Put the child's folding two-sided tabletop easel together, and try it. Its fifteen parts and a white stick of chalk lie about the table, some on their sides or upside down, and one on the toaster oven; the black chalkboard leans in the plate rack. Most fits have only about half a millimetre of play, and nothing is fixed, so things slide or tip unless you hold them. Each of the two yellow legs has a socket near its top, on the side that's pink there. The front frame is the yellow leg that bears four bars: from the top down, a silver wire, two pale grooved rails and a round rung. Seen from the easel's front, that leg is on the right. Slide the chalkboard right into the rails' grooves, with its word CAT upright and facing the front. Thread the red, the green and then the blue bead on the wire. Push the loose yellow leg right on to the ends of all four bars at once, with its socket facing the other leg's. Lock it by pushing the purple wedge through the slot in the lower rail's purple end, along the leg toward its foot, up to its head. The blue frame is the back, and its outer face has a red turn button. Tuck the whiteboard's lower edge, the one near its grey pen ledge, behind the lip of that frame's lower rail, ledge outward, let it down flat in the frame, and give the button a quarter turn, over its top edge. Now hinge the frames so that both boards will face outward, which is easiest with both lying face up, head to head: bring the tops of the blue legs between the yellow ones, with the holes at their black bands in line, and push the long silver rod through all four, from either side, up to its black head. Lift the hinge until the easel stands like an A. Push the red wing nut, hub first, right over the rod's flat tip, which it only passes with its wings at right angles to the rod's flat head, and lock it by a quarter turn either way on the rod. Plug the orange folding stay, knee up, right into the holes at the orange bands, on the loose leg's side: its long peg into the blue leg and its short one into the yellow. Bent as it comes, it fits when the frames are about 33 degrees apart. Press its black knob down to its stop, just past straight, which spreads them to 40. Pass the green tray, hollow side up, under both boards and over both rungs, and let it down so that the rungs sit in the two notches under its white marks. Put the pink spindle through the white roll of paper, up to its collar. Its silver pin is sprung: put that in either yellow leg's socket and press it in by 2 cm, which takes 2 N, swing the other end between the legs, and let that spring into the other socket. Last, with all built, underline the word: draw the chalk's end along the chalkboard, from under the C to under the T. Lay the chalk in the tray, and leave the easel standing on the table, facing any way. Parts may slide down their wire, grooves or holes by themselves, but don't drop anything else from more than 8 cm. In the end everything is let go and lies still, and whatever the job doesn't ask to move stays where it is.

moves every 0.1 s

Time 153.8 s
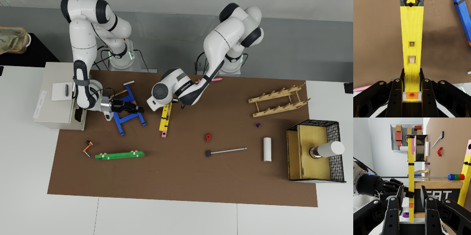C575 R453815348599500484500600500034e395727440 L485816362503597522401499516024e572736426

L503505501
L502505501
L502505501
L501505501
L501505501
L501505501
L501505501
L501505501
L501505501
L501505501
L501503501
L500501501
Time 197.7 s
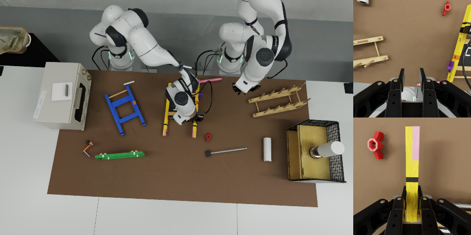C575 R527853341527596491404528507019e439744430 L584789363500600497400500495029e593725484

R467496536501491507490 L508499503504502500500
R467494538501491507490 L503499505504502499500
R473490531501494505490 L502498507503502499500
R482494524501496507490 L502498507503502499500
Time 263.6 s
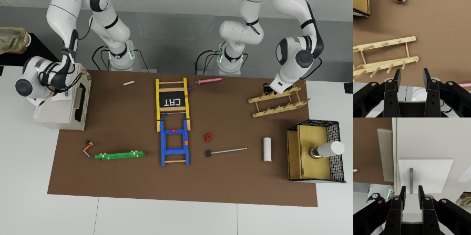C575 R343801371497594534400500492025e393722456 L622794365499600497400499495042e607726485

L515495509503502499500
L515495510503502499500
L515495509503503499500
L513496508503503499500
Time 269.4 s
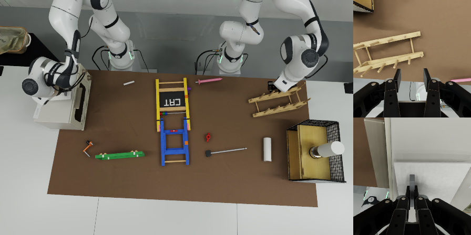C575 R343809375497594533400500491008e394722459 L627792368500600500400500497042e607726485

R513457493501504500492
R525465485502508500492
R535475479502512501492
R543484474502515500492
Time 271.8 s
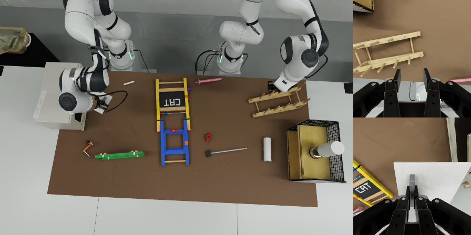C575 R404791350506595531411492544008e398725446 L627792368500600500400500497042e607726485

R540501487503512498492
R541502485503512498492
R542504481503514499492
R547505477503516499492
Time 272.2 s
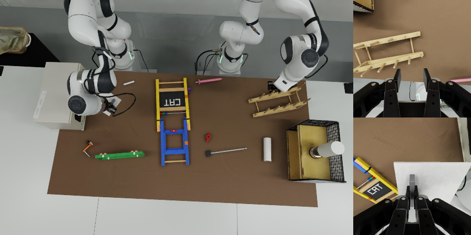C575 R414791348508595530415491552008e399726444 L627792368500600500400500497042e607726485

R540505479503513498492
R540508476503514498492
R541509473502516499492
R544510470502518499492
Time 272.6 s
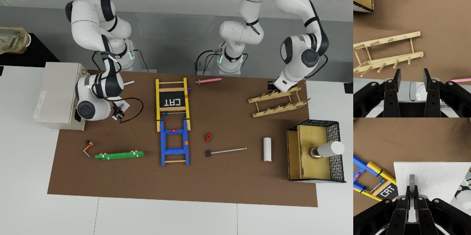C575 R426793341511595529424489563008e400728438 L627792368500600500400500497042e607726485

R538509475502515498492
R537511474503516498492
R537513471503517499492
R541515468503519499492
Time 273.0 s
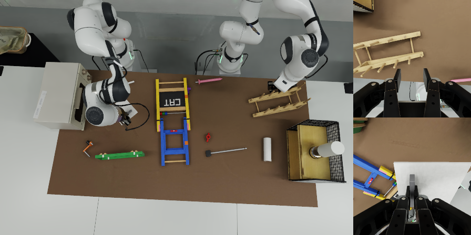C575 R435797335513595527433488574008e402731432 L627792368500600500400500497042e607726485

R535513473503516498492
R536516474503515498492
R536519474503516498492
R540522473502517498492
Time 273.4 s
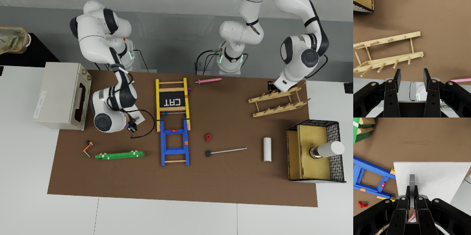C575 R444802328515596525444487582008e404735425 L627792368500600500400500497042e607726485

R534519478503515498492
R535521479503514498492
R536523479503514498492
R539526478503515498492
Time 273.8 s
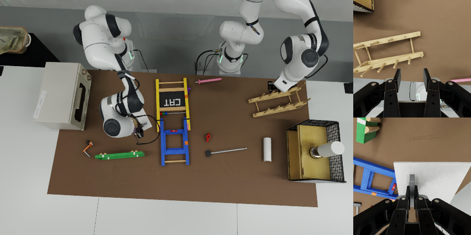C575 R451807323516596523453487587008e406738421 L627792368500600500400500497042e607726485

R533522482503513498492
R534524483503513498492
R535526483503513498492
R538529482503514498492
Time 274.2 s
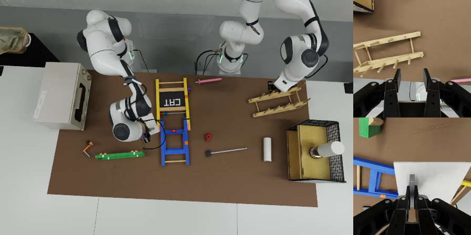C575 R462815318518596521463487592008e410743416 L627792367500600500400500497042e607726485

R531525485503512498492
R532527485503512498492
R532528484503512498492
R535531483503513498492
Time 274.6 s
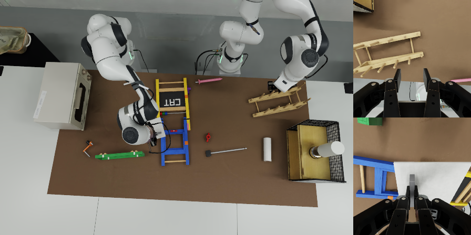C575 R469822315519596519471487595008e412747413 L627792367500600500400500497042e607726485

R530526486503511498492
R531528486503511498492
R532530486503511499492
R535533485503512499492
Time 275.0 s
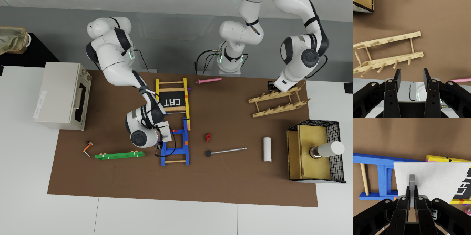C575 R479831312520596518479486597008e417753409 L627792367500600500400500497042e607726485

R530528487503510499492
R530530487503510499492
R528529486502510499492
R526528486502510499492
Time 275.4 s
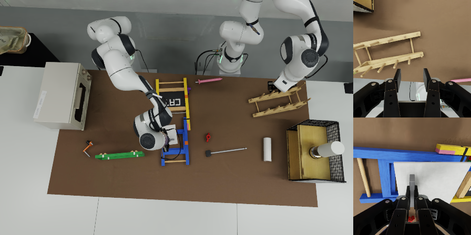C575 R487838310521596517485486598008e421759406 L627792367500600500400500497042e607726485

R524526488502509499492
R519521490502508499492
R513519491502507499492
R508518492502506499492
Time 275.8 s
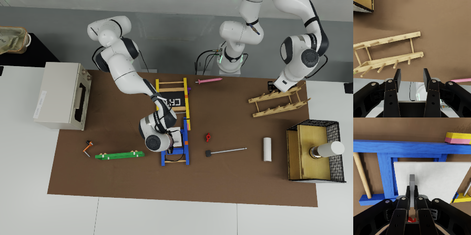C575 R493844308521596516490486599008e424765403 L627792367500600500400500497042e607726485

R504517494503506499492
R503516495503505499492
R503515495502505499492
R504515496502505499492
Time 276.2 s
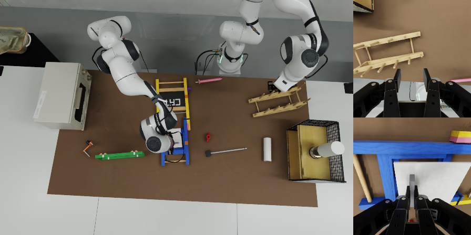C575 R494847307522596516491486599008e425767402 L627792367500600500400500497042e607726485

R504515497502504499492
R504514498502504499492
R503511498502504499492
R502508498503504499492
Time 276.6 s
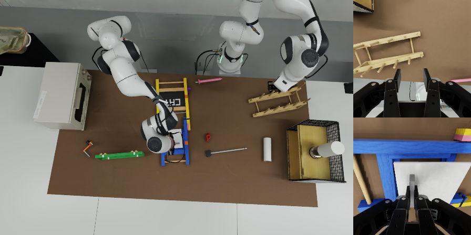C575 R495850307522596515491486599008e425768402 L627792367500600500400500497042e607726485

R501506498503504499492
R501506498503504499492
R501505499503503499492
R501503501502502499492
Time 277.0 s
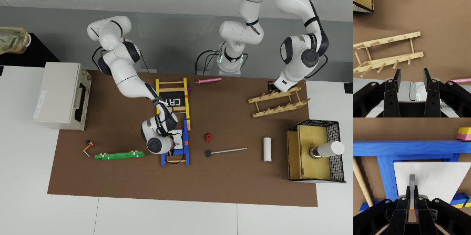C575 R495851306522596515494486599008e426769401 L627792367500600500400500497042e607726485

R501501502
R501498502
R500497502
R499498502
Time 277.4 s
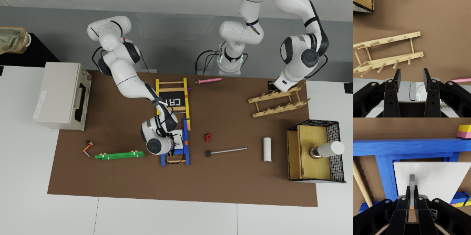C575 R495851306523596516495485599008e426770401 L627792367500600500400500497042e607726485

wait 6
R499503502
R499506502
R499508502
R499509501
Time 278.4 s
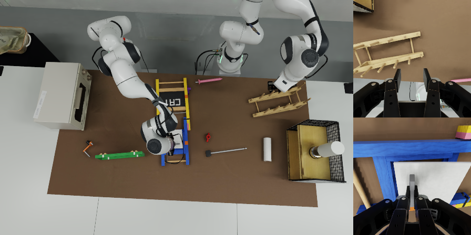C575 R495853307523596517495483598008e426770401 L627792367500600500400500497042e607726485

R500507499
R500505498
R503503497
R505503496
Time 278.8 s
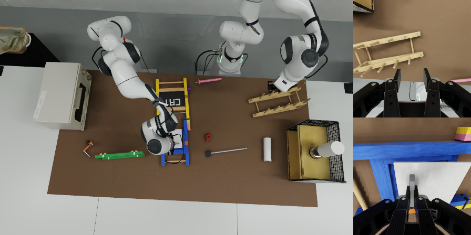C575 R494854308522596518495483598008e426770401 L627792367500600500400500497042e607726485

R506503496
R508503496
R509503496
R511503496
R510503496
R509502495
R508502494498500497492
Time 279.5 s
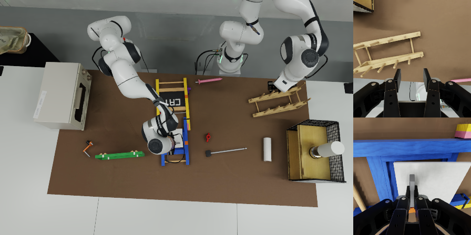C575 R495854308522596518494482598008e426770401 L627792367500600500400500497042e607726485

R507503494498500496492
R506503493498500495492
R504504494498500495492
R503505494498500494492
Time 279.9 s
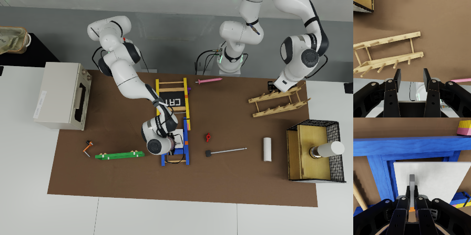C575 R496854307525595518495483598008e426771401 L627792367500600500400500497042e607726485

R503505496498499494492
R503504497498499494492
R503503498497499494492
R503502499497498494492
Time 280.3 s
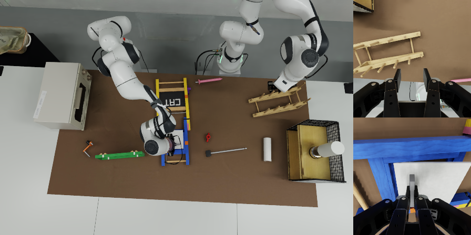C575 R496855307528594518496483598008e424770400 L627792367500600500400500497042e607726485

R502501500497498494492
R502500500497498495492
R502500501497498496492
R502500501497498497492
